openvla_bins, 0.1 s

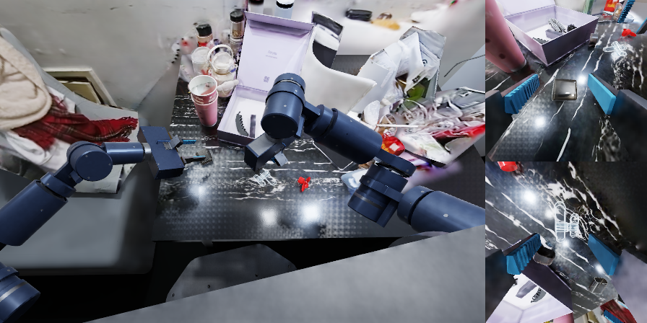R 72 11 710, -6 50 87, -75 55 -37, 62. L -148 -38 742, 71 -8 70, 49 76 -42, 66. Base. Head -12 62. Camera 705, 2 -48 -88

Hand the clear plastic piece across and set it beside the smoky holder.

129 136 132 129 131 127 169 128 128 128 128 128 128 185 128 128 128 128 128
